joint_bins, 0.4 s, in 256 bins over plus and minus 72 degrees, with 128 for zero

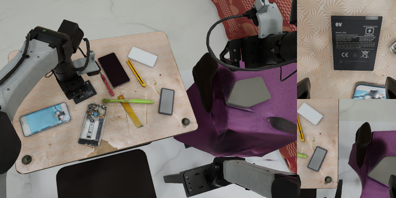R joints -12 77 99 -83 -6 -12, 278 -354 321, 49 -1 -87, 2 -100 2, 98. L joints -29 132 114 -70 0 41, 396 88 61, 2 0 -100, -94 -34 -2, 84. Camera 62 1 728, 33 -21 -92, -25 -96 14

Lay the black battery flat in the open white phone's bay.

128 128 128 128 128 128 255 128 128 128 128 128 128 217
